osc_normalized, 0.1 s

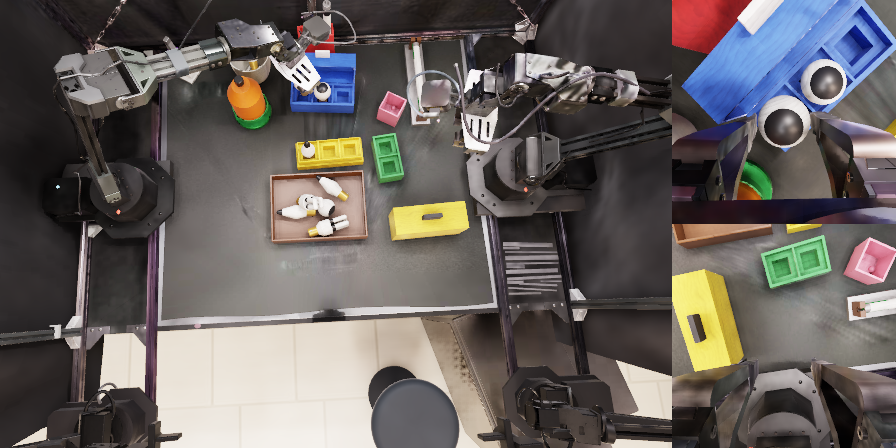R 32 -281 253, 2 15 -99, 99 -16 0, 40. L 258 34 96, 14 -17 -98, -77 -64 0, 42. Camera -287 -21 1020, 19 -1 -98, -6 -100 0

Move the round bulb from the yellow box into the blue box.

[0.000, 0.000, 0.000, 0.000, 0.000, 0.000, -0.18, 0.003, -0.001, 0.007, 0.000, 0.000, 0.000, 1.00]
